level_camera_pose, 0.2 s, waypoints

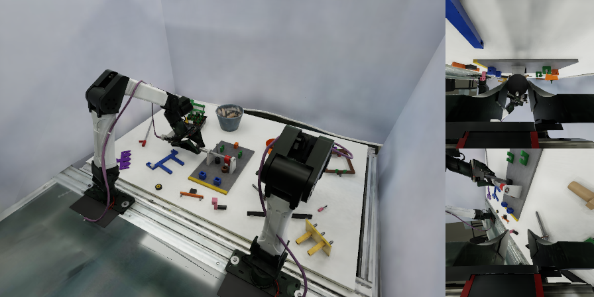R 139 591 573, -62 49 60, 62 79 0, 44. L -111 624 766, 44 86 -25, 48 1 88, 46. Camera 692, -1 63 77, 100 1 0
R535648393438549560562579500044 L472656442544586475548501588046

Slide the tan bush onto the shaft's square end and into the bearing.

R535648393437549560562579500045 L474656441545586474548501588001
